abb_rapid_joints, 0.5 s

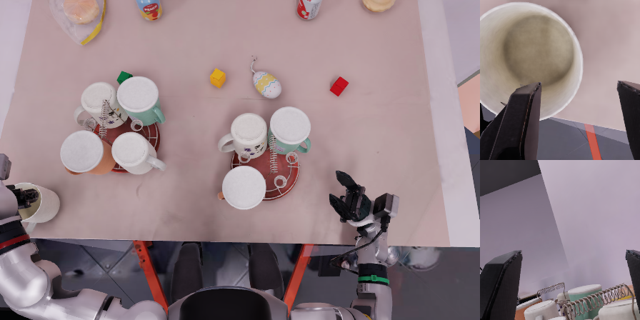R joints 0 -48 -3 11 92 -7 80, 252 -223 198, 48 64 60, 88 -40 -27, 55. L joints -85 88 -69 48 -26 70 -71, 248 439 150, 27 8 -96, 16 -99 -4, 39. Camera 137 -5 853, 26 -3 -97, -2 -100 2
T_ROB_R: MoveAbsJ [-0.1,-47.9,-2.7,10.5,92.1,-7.3,80.0], vmax, fine, tool0;
T_ROB_R: g_MoveTo 54.6;
T_ROB_L: MoveAbsJ [-85.0,88.5,-69.2,47.7,-26.0,70.2,-70.6], vmax, fine, tool0;
T_ROB_L: g_MoveTo 39.3;

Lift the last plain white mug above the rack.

T_ROB_R: g_MoveTo 55.2;
T_ROB_L: MoveAbsJ [-73.8,83.8,-64.1,51.2,-35.6,65.0,-61.0], vmax, fine, tool0;
T_ROB_L: g_MoveTo 39.8;
